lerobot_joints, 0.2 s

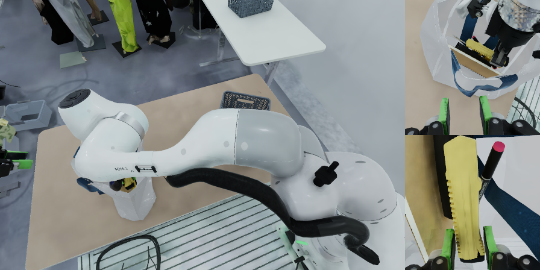R joints 40 45 22 -58 -5 97 57, 418 197 141, -14 5 -99, 0 -100 -5, 29. L joints -47 -39 47 -125 -7 111 53, 467 381 339, 17 -57 -81, -85 -51 17, 33. Camera 133 20 774, 48 -17 -86, -35 -94 -1
{"right_j1.pos": 40.3, "right_j2.pos": 44.7, "right_j3.pos": 21.5, "right_j4.pos": -58.2, "right_j5.pos": -5.4, "right_j6.pos": 96.6, "right_j7.pos": 57.4, "right_grip.pos": 36, "left_j1.pos": -46.7, "left_j2.pos": -39.0, "left_j3.pos": 47.1, "left_j4.pos": -125.5, "left_j5.pos": -7.2, "left_j6.pos": 111.1, "left_j7.pos": 53.3, "left_grip.pos": 40}

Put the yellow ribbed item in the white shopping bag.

{"right_j1.pos": 40.3, "right_j2.pos": 44.6, "right_j3.pos": 21.5, "right_j4.pos": -58.1, "right_j5.pos": -5.4, "right_j6.pos": 96.5, "right_j7.pos": 57.4, "right_grip.pos": 52, "left_j1.pos": -46.7, "left_j2.pos": -39.0, "left_j3.pos": 47.1, "left_j4.pos": -125.5, "left_j5.pos": -7.2, "left_j6.pos": 111.1, "left_j7.pos": 53.3, "left_grip.pos": 40}
